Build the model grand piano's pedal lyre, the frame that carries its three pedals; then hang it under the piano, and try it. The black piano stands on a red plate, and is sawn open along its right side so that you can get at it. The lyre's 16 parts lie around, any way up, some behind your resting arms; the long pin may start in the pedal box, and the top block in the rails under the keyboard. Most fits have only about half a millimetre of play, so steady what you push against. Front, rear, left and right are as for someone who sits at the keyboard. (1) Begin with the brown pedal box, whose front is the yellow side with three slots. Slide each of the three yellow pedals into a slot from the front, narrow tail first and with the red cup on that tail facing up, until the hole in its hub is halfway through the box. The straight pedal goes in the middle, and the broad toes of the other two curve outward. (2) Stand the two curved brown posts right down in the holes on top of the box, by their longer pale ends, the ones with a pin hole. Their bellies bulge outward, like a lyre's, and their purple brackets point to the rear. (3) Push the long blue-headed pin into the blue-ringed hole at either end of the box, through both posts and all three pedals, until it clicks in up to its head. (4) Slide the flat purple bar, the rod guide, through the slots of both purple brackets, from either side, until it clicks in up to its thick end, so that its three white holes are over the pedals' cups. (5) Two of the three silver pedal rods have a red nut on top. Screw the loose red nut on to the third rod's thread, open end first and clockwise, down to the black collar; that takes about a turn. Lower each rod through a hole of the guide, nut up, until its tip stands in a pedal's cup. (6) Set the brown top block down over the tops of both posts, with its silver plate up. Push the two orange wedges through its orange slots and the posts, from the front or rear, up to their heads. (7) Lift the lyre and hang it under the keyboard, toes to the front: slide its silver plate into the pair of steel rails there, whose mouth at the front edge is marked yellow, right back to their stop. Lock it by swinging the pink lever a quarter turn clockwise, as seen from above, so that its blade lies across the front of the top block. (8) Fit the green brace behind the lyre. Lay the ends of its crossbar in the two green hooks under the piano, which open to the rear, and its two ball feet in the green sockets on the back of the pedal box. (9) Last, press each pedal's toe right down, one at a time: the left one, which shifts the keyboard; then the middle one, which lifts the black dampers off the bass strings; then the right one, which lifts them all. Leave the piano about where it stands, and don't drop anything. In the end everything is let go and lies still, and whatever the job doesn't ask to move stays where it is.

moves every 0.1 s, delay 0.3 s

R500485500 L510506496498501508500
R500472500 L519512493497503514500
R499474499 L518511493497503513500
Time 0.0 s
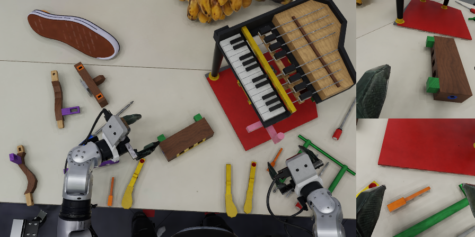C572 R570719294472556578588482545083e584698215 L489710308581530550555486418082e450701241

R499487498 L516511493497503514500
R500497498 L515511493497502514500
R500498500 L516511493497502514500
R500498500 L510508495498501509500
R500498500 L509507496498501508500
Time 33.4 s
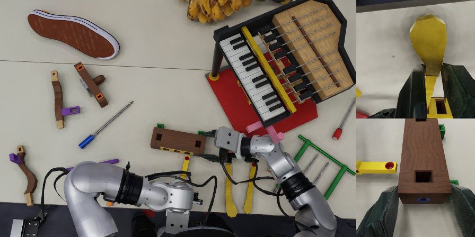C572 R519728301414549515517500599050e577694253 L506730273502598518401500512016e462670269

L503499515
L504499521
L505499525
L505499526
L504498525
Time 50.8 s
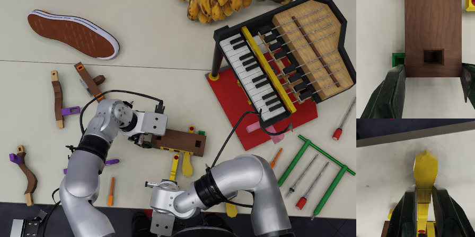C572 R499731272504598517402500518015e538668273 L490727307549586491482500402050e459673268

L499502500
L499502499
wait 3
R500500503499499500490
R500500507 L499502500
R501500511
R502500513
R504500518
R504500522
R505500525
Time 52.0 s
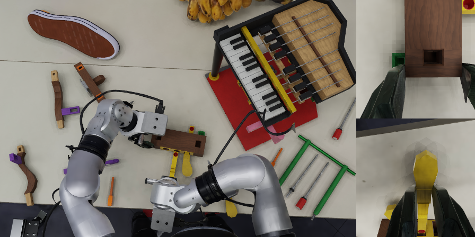C572 R499731275503598517401500517015e539668274 L490727307549587491481501402050e459673268

R505500524 L499502499
R505500523
R505500521
R504500519
R504500518
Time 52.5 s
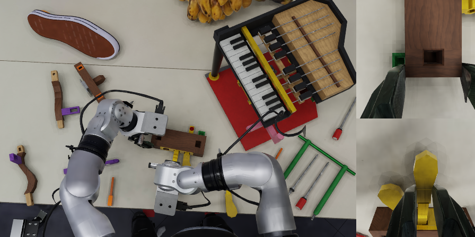C572 R501731285503599516401501517015e542667274 L490727307549587491481501402050e459673268

R504500514
R503500509
R503500509
R503500509
R503500509
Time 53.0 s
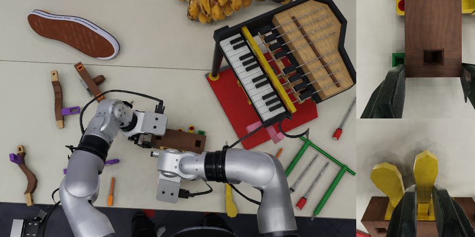C572 R502731290503599516401500517015e543667274 L490727307549587491482501402050e459673268

R502502507
R502505505
R502505503
R502503502
R502501501
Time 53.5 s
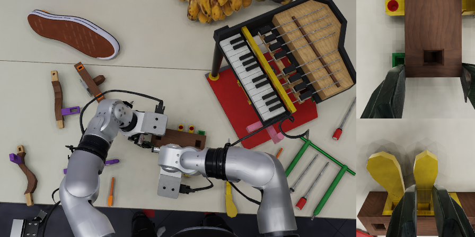C572 R502731293503599516401500517015e543667274 L490727307549587491482501402050e459673268

R502501501
hold
R502501501
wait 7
R500500500500500500514
R500500500500500500506
hold
hold
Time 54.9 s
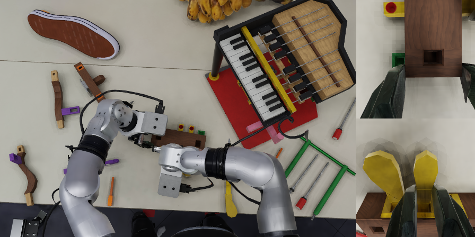C572 R502732293503599516401500517016e543668274 L490727307549587492482501402050e459673268

hold
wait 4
R500490499
R500480498
R498472495
R497471493
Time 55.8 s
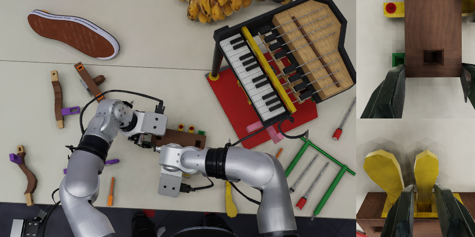C572 R503732293503599517402500517021e543667274 L490727307549587492482501402050e459673268

R512482491498499501500
R527492489496498501500
R530498488496498501500
R529501482495496501522
R530501479494495501522
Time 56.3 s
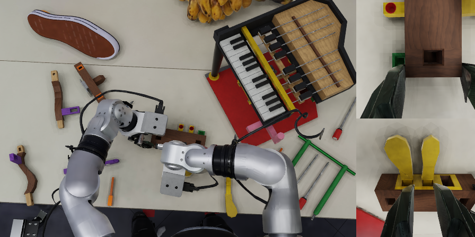C572 R506722293503598517402500518021e547662274 L490727307549587492482501402050e459673268

R529501481494496501513
R527501477492494501500
R526502476492494501500
R525501476492494502500
R514501482494495501500
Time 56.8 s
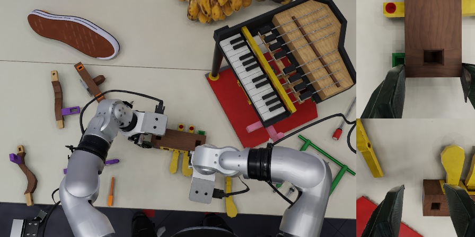C572 R522722286502600509401501515042e564659272 L490727307549587492482501402050e459673268

R511501485495496501500
R511502486495496501500
R512501486495497501500
R509501487495497501500
R507501489496497501500
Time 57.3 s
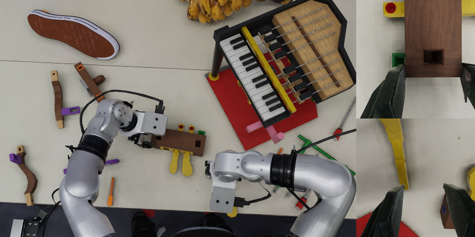C572 R530721280501600502401500511042e572658268 L490727307549587492482501402050e459673268

R507501490496498501500
R506501490497498501500
R506502490497498500500
R505502491496498500500
R504501493497498500500
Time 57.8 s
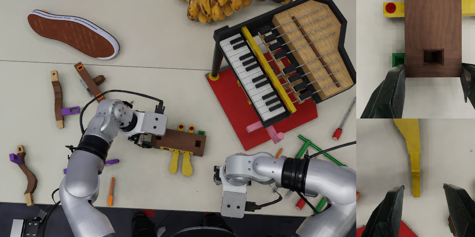C572 R535721277500600497400500508042e576657265 L490727307549587492482501402050e459673268

R502501495
R501501496
R500501497
R500501497
R500501497
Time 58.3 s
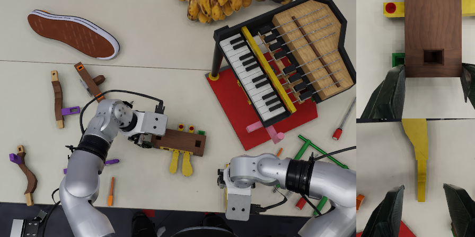C572 R537721275500600495400500506042e578657264 L490727307549587492482501402050e459673268

R500501497
R500501498
hold
hold
hold
hold
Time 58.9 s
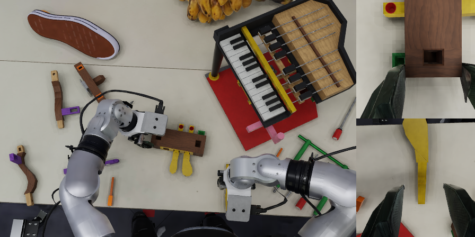C572 R537722274500600494400500506042e578658264 L490727307549587492482501402050e459673268

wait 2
R500509500
R500517499
R500520500
R500516502
R500511503
R500509502
R500508502
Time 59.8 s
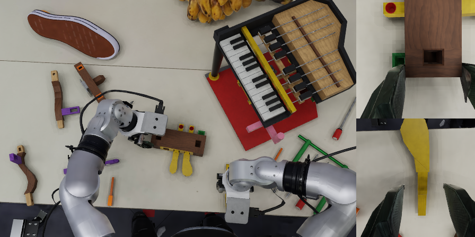C572 R537728273499600492400500506042e577660265 L490727307549587492482501402050e459673268

R499508501
R499508501
R500509501
R500508501
R500505501
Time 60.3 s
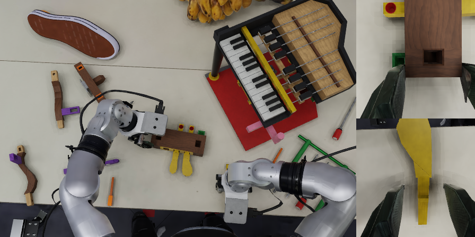C572 R536731273499600493400500506042e576663265 L490727307549587492482501402050e459673268

R500502501
R500501501500500500460
R500500501500500500460
R500500501500500500473
R500500500500500500490
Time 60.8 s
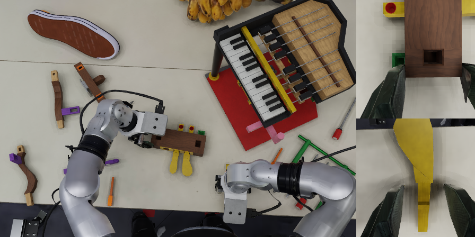C572 R536733273499600493400500506035e576664266 L490727307549587492482501402050e459673268

R500500500500500500490
R500500500500500500490
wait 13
L500502499500500499516
L500502499500500499516
L500501499499500499513
L502497502
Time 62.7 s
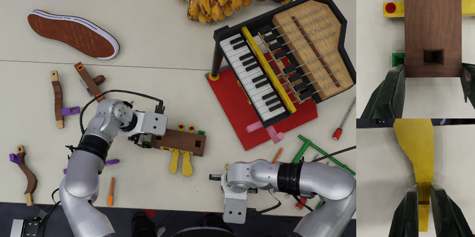C572 R536734273499600493400500506012e576664266 L490728307549587492482501402051e459673268

L501498502
L501498502
L501497501
L501498501
L501498501
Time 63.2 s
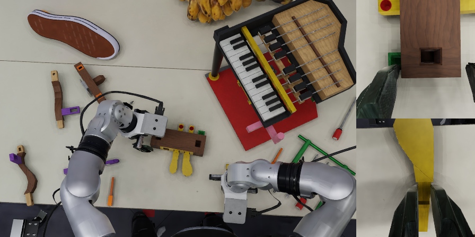C572 R536734273499600493400500506012e576664266 L490729306549587490481500402065e459673267

R500485500 L496488502
R501470500 L491478503501500500500
R497474496497504507490 L489472503
R492487491494506514490 L491472502
R490495491493508518490 L502478499505503493500
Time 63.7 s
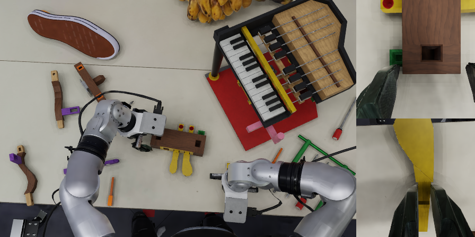C572 R537731274500600494400500507012e577663265 L488727307549587491483500401065e458673267

R489495493494509519490 L513483496509504486500
R489494495494509518490 L522485491512506481478
R489493496494510518490 L527485488512506479478
R489492497494510519490 L527483487513506478488
R490492498493510519490 L527482486513506478500
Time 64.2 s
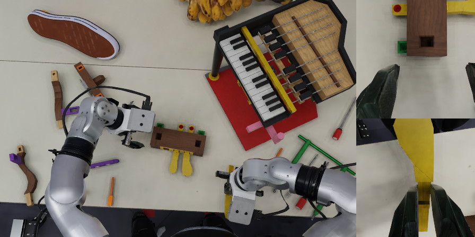C572 R535726271479597488404482519012e583661260 L486719307556583496483507402060e452669264

R489491499493510519490 L527482484514506478500
R489489500494510519490 L526481483514506479500
R490488501494510519490 L525480480514506479500
R490487501494510519490 L525479479514506478500
R490487502494510519490 L523480476514506478500
